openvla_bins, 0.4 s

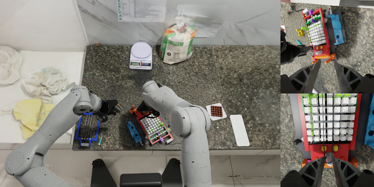R 43 100 1250, -7 40 92, -88 41 -25, 16. L -119 97 1106, 52 28 81, -82 44 37, 31. Camera 1236, 2 -47 -88

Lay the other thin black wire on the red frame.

128 132 136 128 128 127 39 128 128 128 128 128 128 97
